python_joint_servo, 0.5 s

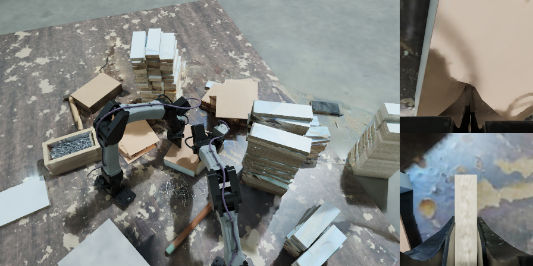R joints 50 134 104 -27 41 44, 423 47 48, 77 -11 -63, -12 -99 2, 17. L joints -12 103 73 -48 7 -43, 328 195 73, 17 -16 -97, 48 -85 22, 0. Camera -178 -267 1103, 48 33 -81, 58 -82 1
right.servo_j([0.870, 2.344, 1.824, -0.464, 0.715, 0.761])
right.gripper.move(0.017)
left.servo_j([-0.210, 1.803, 1.273, -0.841, 0.116, -0.745])
left.gripper.move(0.000)

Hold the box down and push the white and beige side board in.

right.servo_j([0.884, 2.314, 1.828, -0.562, 0.695, 0.781])
right.gripper.move(0.032)
left.servo_j([-0.210, 1.838, 1.236, -0.865, 0.082, -0.740])
